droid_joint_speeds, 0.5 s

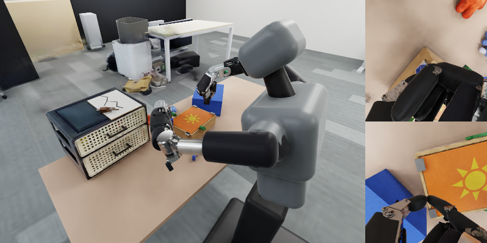R joints -103 -68 92 -86 2 -29 34, 394 -202 143, 0 0 -100, 26 97 0, 0, tips 24 39 154, 9 47 146, -2 34 79, -16 33 80, -26 24 71. L joints -84 26 -55 -55 -15 -6 -36, 479 11 92, 3 -29 -96, 62 -75 25, 13, tips -24 31 158, -10 53 146, 2 34 81, 17 33 81, 27 23 72. Camera -56 613 679, 49 -64 -59, -80 -61 0

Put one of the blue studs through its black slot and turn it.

[0.00, 0.00, 0.00, 0.00, 0.00, 0.00, 0.00, 1.00, 0.000, 0.000, 0.000, 0.000, 0.000, 0.000, 0.000, 0.000, 0.000, 0.000, 0.000, 0.000, 0.000, 0.000, 0.000, 0.11, 0.04, 0.04, -0.32, -0.02, 0.94, 0.04, 1.00, 0.000, 0.000, 0.000, 0.000, 0.000, 0.000, 0.000, 0.000, 0.000, 0.000, 0.000, 0.000, 0.000, 0.000, 0.000]
